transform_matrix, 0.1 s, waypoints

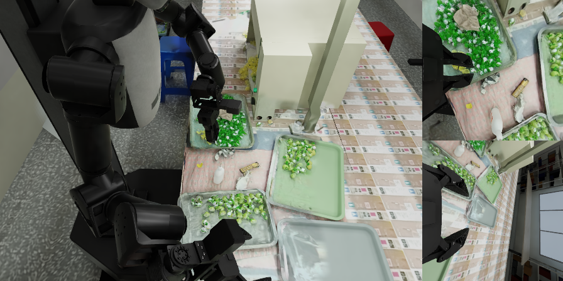R 376 -449 234, 75 30 -58, 36 -93 -1, 92. L 260 90 29, 16 -6 -98, -35 -94 0, 16. Camera 263 -695 913, -1 66 -75, 100 2 0
right matrix: 0.546 0.364 0.755 0.376 0.204 -0.931 0.302 -0.449 0.813 -0.011 -0.583 0.234; gripper: 0.092
left matrix: 0.923 -0.349 0.163 0.260 -0.343 -0.937 -0.064 0.090 0.175 0.003 -0.985 0.029; gripper: 0.016

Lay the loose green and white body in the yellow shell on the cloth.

left matrix: 0.926 -0.341 0.163 0.261 -0.335 -0.940 -0.061 0.090 0.174 0.002 -0.985 0.024; gripper: 0.007
